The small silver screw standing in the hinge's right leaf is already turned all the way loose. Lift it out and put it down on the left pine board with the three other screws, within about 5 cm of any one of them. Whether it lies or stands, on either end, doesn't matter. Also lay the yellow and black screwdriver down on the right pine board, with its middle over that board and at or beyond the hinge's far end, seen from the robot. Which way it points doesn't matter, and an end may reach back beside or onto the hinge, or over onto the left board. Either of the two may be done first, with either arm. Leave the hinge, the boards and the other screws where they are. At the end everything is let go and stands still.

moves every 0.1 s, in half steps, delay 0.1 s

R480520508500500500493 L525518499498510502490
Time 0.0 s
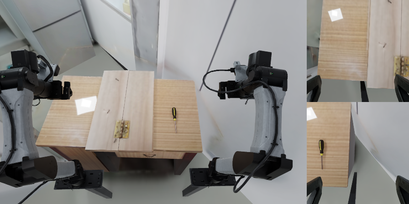C557 R583656361499589545600501499098 L410649354503588547600498498098

R458538514498500500493 L550536496495518505490
R463534513 L544530495495516505494
R463530519502504500493 L546528493496522507489
R465528523506508499493 L548528496498528508490
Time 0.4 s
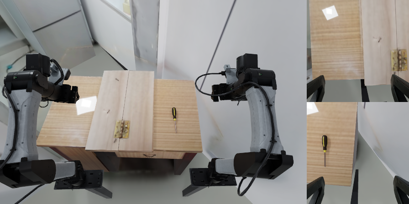C557 R577662362497591541600502503091 L416655353506590542599499488086

R469526520504506499500 L542526494496526507495
R463528521504506499493 L548530496494532509489
R462530525506508499493 L552532496496536511489
R471528521504508499500 L544532495494530509494
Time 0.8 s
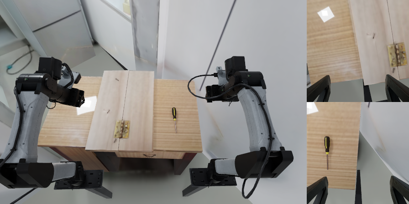C557 R570668364497592540600502502081 L424660352509592538596502474071

R465534523502506500493 L548536494494534509490
R461538529502508498493 L552536496494538511490
R468536526502506498500 L544532497494532509494
R462542525500506500492 L550538496492534511489
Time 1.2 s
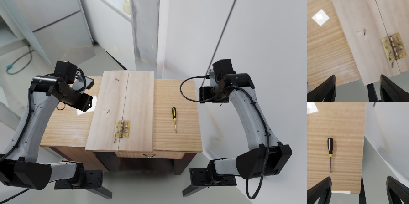C557 R564674366498592539600502502073 L432666350512594533590504456059

R462542527502508500492 L551544498489538512490
R470534524502508498500 L542540496492532511495
R462544525500506498493 L546546497490534510489
R462548527500506498493 L550548494490538510489
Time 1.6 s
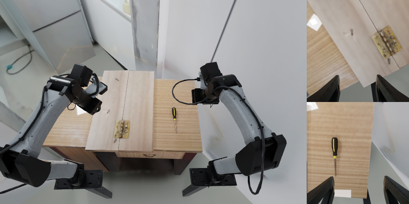C557 R557681368498593537600502502065 L440672350513596526580506440046

R469540522 L542540496492532509495
R467546522500504500493 L546548495490536510490
R466548524502506500493 L548552496490538510490
R471540521 L538542496492532509494
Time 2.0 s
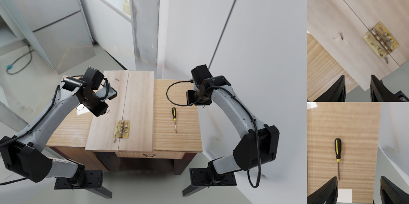C557 R552688371498593536600501501055 L447678349512597520568506427032

R467550522 L542552492490536510500
R465554523502506498500 L544554493490540510500
R471544521 L536546495490532510500
R469550520500504498500 L540556492488536510500
